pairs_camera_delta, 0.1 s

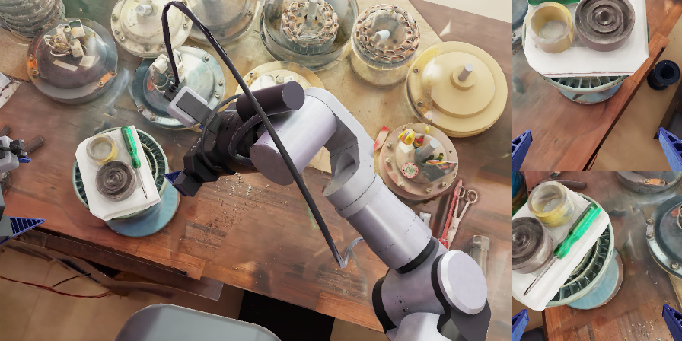R -111 -31 1034, -63 2 77, 49 -76 42, 102. L -348 30 1016, 57 7 82, 31 90 -29, 102. Camera 1223, 0 -31 -95

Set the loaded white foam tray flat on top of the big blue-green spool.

done
